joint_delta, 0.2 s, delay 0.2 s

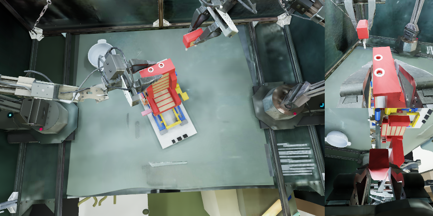R joints -43 -7 2 42 76 -67, 153 -91 320, -29 65 -70, -92 -39 2, 27. L joints -5 -18 38 108 27 -115, 58 28 309, 35 -92 -16, -93 -36 2, 36. Camera -204 20 861, 26 -1 -97, -6 -100 -1

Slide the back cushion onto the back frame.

R500500500500500500473 L520527502509492510464
